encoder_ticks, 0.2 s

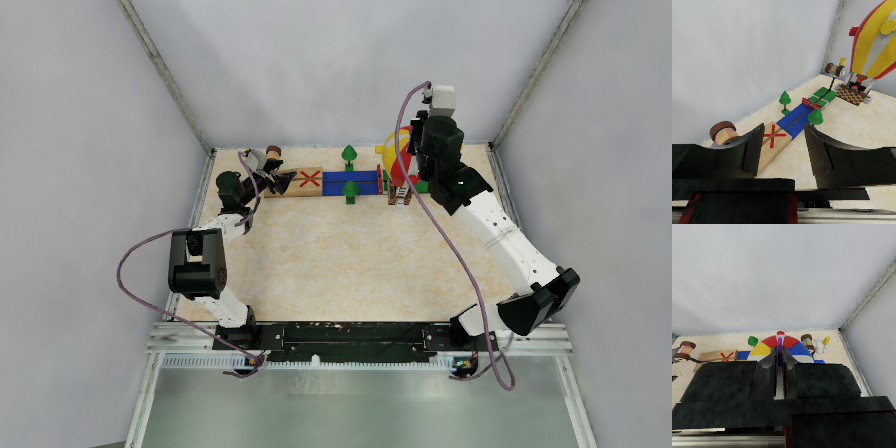R joints 30 81 90 -16 32 5, 425 -164 415, 99 -4 -13, -4 -100 -4, 5. L joints 1 96 49 54 47 -5, 456 195 235, 70 -71 8, -71 -70 0, 61. Camera -156 12 972, 49 4 -87, 1 -100 -4
2393,2972,3070,1862,2415,2110,5,2061,3146,2610,2660,2581,1992,61

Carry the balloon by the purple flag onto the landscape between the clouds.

2325,3053,3088,1917,2301,2082,0,2061,3146,2610,2660,2581,1992,62
